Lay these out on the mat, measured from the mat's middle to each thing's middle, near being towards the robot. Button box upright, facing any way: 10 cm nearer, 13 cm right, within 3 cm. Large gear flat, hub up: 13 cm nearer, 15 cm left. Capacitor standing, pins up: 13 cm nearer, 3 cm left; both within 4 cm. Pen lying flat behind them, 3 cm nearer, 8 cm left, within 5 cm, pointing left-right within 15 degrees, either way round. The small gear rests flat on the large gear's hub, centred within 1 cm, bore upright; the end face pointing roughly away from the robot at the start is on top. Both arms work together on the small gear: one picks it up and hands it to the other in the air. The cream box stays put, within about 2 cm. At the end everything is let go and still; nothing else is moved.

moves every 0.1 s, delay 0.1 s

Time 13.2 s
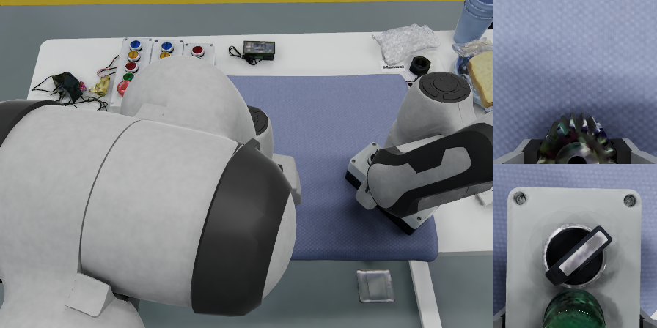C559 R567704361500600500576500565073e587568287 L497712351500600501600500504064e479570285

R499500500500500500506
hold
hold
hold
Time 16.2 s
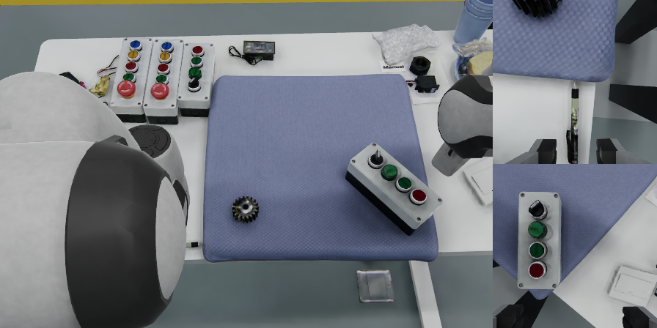C559 R590672359500600500576500565077e589557259 L464707338500600498513498401030e462563275

R499501502
R499501502
R499501502
R499501502
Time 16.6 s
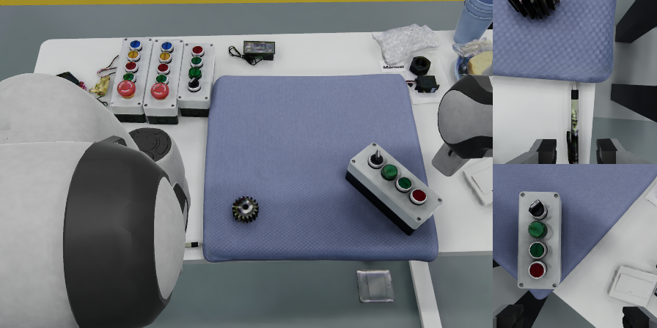C559 R590672359500600500576500565077e589557259 L464707337500600499512500401030e462563274

R499501502
R499501502
R499501502
R499501502
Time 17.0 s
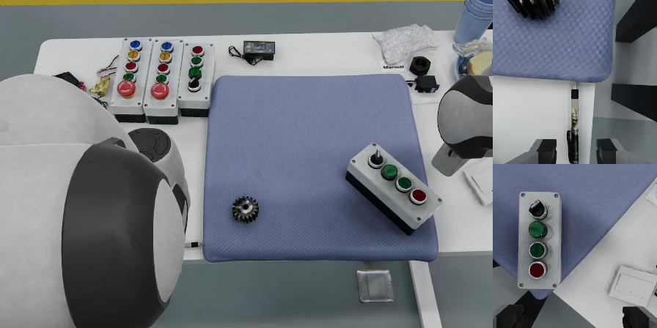C559 R589672359500600500576500565077e589557259 L464707337500600500511500401030e462563274

hold
hold
hold
hold
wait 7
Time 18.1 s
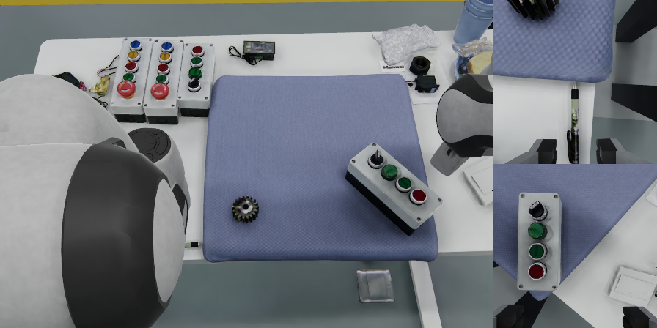C559 R589672359500600500576500565077e589557260 L464707337500600500511500401030e462563274

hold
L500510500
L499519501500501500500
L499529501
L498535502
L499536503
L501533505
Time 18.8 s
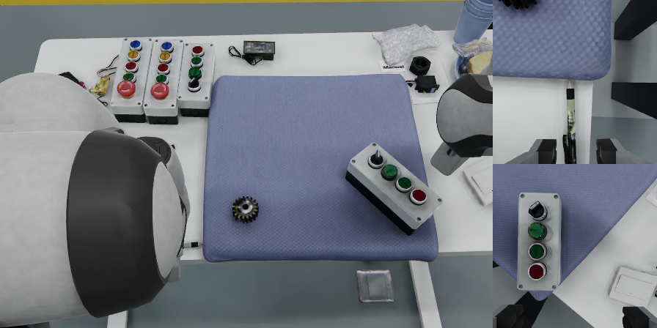C559 R589672359500600500576500565077e589557260 L463712336500600499509499400030e461565278

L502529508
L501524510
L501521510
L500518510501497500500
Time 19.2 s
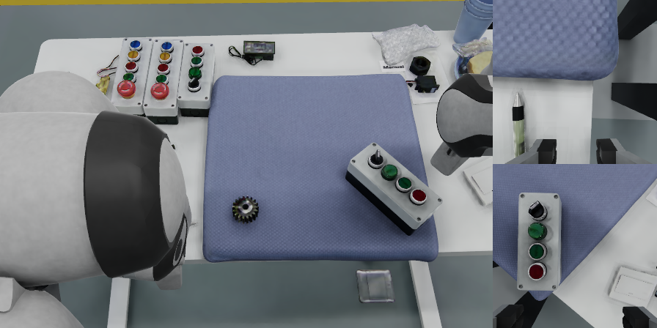C559 R589672359500600500576500565077e589557260 L464718335500600499508499400030e461569285

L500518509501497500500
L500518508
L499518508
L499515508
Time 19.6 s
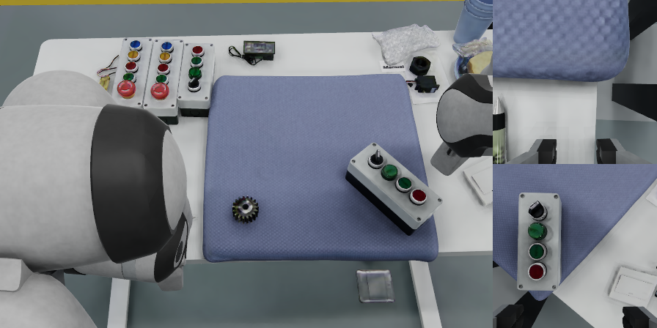C559 R589672359500600500576500565077e589557260 L464721336501600499509499400030e460571288

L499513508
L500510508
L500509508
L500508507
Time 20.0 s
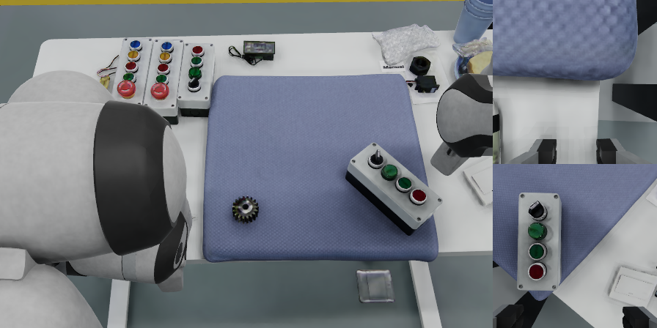C559 R589672359500600500576500565077e589557260 L464723336501600499509499400030e460573289

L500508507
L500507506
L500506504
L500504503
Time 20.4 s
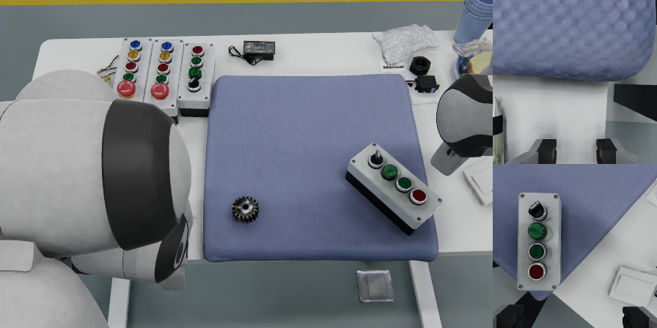C559 R589672359500600500576500565077e589557260 L464724337500600500510500401030e461574291

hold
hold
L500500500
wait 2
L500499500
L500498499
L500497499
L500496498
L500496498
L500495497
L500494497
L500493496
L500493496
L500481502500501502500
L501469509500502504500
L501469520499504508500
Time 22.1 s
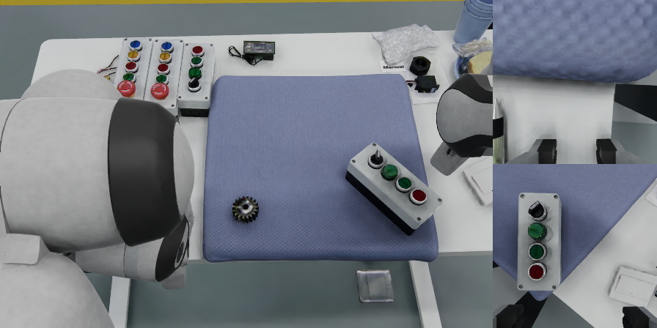C559 R589672359500600500576500565077e589557260 L464724339499600501510501401030e463574291

L501472525498505512500
L502478526498505513500
L502485517498504509500
L501493512498503507500
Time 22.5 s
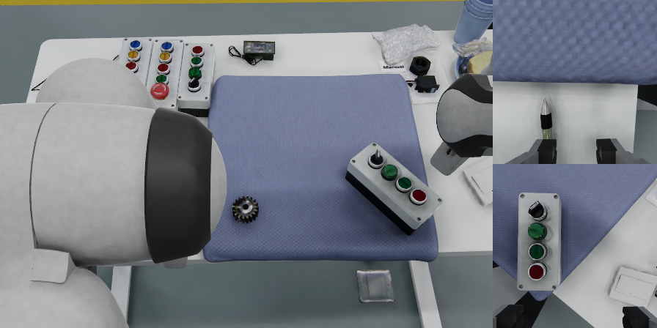C559 R589672359500600500576500565077e589557260 L465718348489599501505502400030e468572289

L497500508497502505500
L494504507497501505500
L495506507497501504500
L496507504497500503500
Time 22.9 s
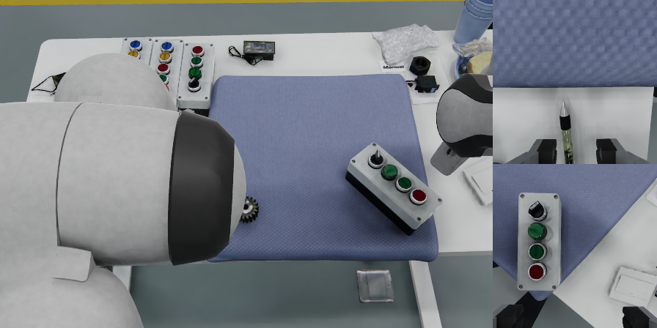C559 R589672359500600500576500565077e589557260 L464718350485599502503502400030e471573290

L497507502497500503500
L497507500497500502500
L498507500
L498506500
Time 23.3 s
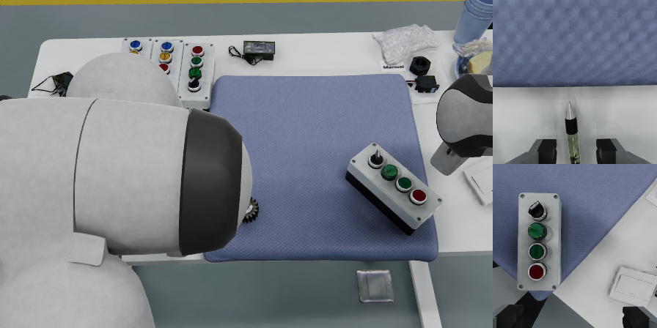C559 R589672359500600500576500565077e589557260 L463721352484599501502501400030e472576293

L498503500
hold
L499499499
L499498498
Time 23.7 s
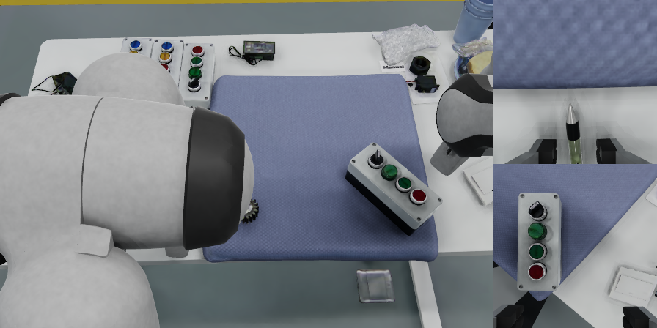C559 R589672359500600500576500565077e589557260 L463723352483599500502501400030e472577294

L499497498
L499497498
L499497498
L500497498
L500497499
L500497499
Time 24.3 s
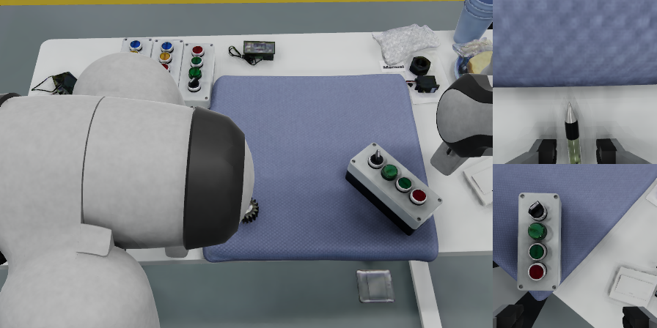C559 R589672359500600500576500565077e589557260 L463723352483598499502500400030e472577294

L501497499
L501497499
L501497499
L501498499
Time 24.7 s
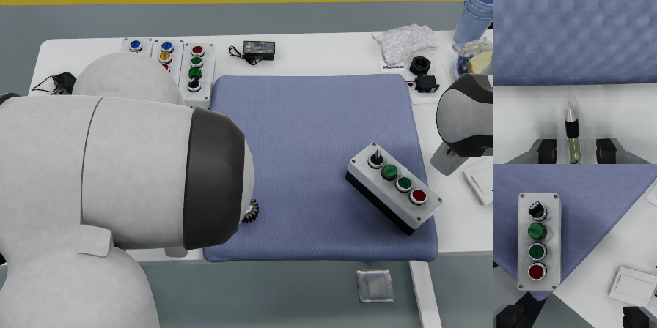C559 R589672359500600500576500565077e589557260 L463723352482598499502499400030e472577294

L501499498
L501500498
L501500498
L501500498
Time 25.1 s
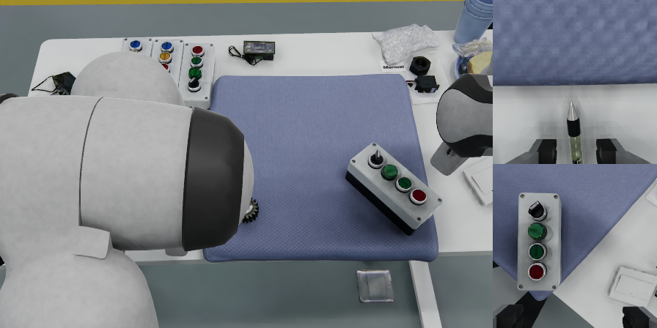C559 R589672359500600500576500565077e589557260 L463722352482598499502500400030e472576294

L500500498
L500500498
hold
hold
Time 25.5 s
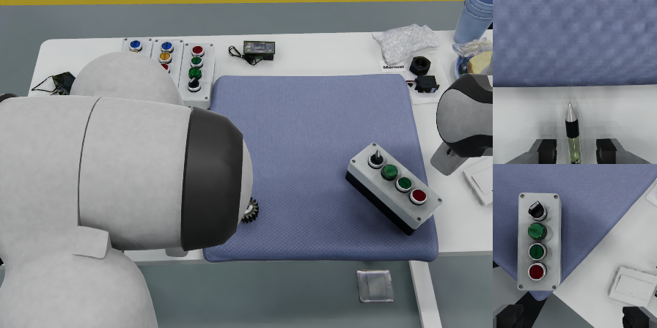C559 R589672359500600500576500565077e589557260 L463722352483598499502499400030e472576294

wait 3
L500502501
L500503501
L500505502
L500507503
L500507503
L500507503
L500507503
L500507503
L500507503
L500506503
L500505504
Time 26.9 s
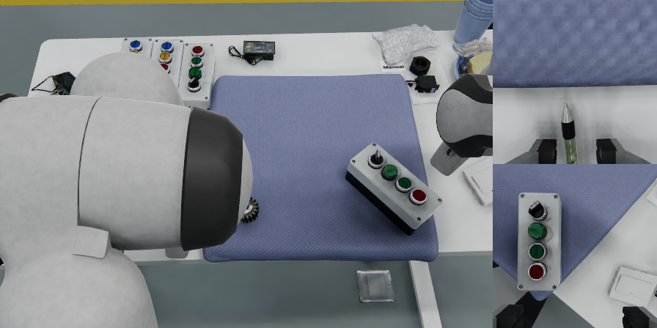C559 R589672359500600500576500565077e589557260 L463723351483598498502499400030e472577294

L500503505
L500501504
L500500503
hold
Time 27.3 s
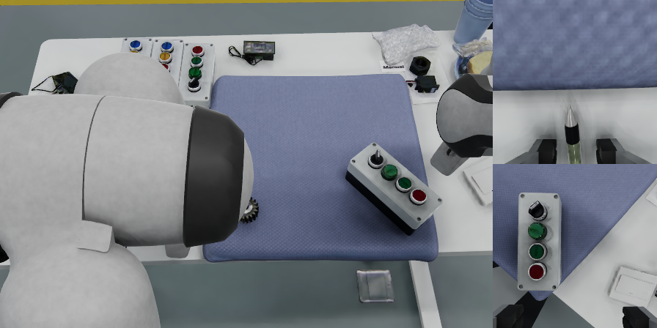C559 R589672359500600500576500565077e589557260 L463724352483598499502499400030e472578295

hold
hold
hold
L500499499500500500470
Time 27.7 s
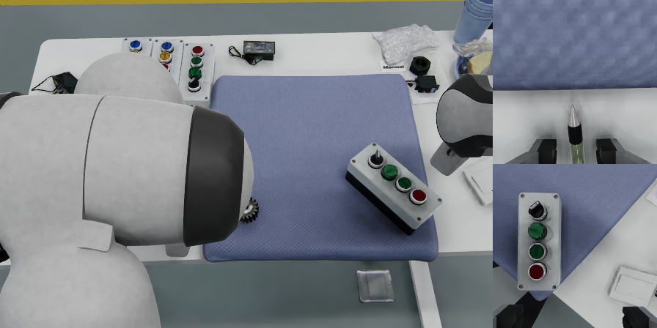C559 R589672359500600500576500565077e589557260 L463724352483598499502499400030e472578295

L500499499500500500470
L500499499500500500487
L500500499500500500491
L500500499500500500491
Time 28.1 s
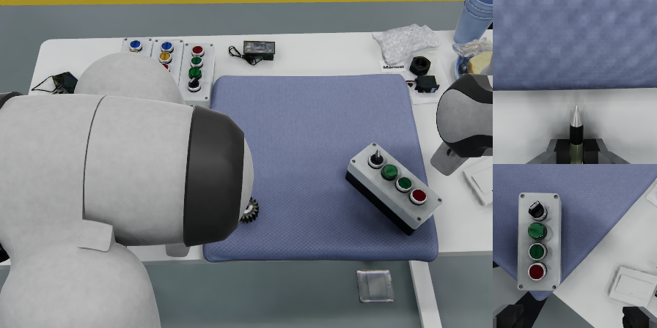C559 R589672359500600500576500565077e589557260 L463724352483599499502500400009e472577295

L500500499500500500491
L503486499
L507473500
L519454503
L529438505
L545435510
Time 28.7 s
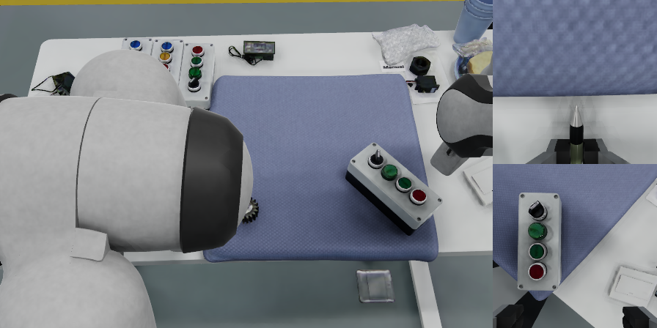C559 R589672359500600500576500565077e589557260 L466719354483599501502501400009e472575292

L558439514
L568456519
L575472522
L576485525497498501491
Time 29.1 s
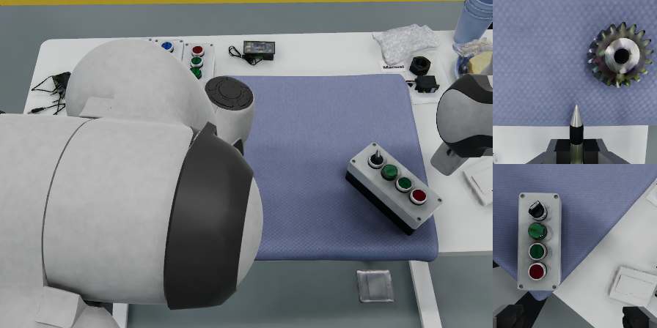C559 R589672359500600500576500565077e589557260 L482703361483599502501502400009e474568283

L575492528497497501491
L570499529497497501491
L565504529497498501491
L554513526496498501491
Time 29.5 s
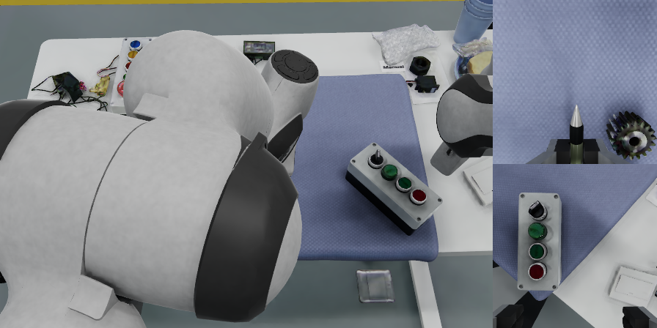C559 R589672359500600500576500565077e589557260 L505698369483599503502503400009e480571285

L546521522496498501491
L533530517496498501491
L525536512496498501491
L516535508497499501491
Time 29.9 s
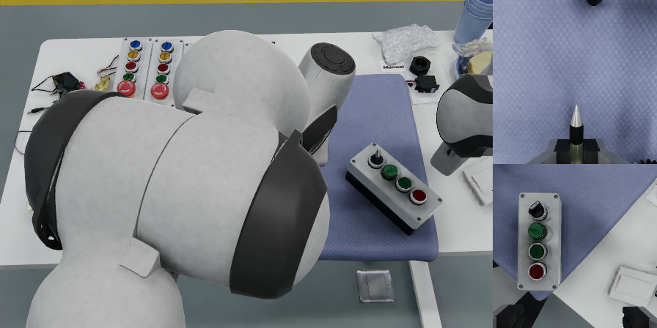C559 R589672359500600500576500565077e589557260 L517703375483599502502502400009e486578291

L511531505
L508520504
L506510504
L506503504
